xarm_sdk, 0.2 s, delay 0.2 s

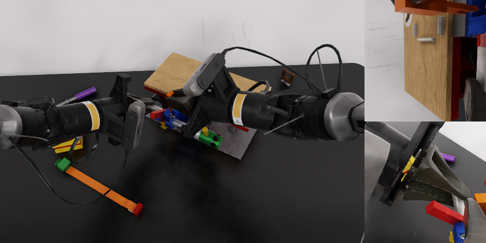R 401 42 150, 50 80 -34, 85 -52 2, 13. L 433 104 98, 60 -65 -47, -42 25 -87, 11. Camera 14 19 567, 62 2 -78, -1 -100 -3
right.set_servo_cartesian([401.4, 41.7, 150.3, 176.0, -69.8, 62.5])
right.set_gripper_position(111)
left.set_servo_cartesian([432.7, 104.3, 97.6, -118.3, -7.0, -133.4])
left.set_gripper_position(98)

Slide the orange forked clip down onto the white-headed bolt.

right.set_servo_cartesian([399.4, 42.0, 147.6, 176.3, -69.6, 62.2])
right.set_gripper_position(0)
left.set_servo_cartesian([428.8, 97.5, 98.7, -117.8, -7.2, -134.9])
left.set_gripper_position(0)
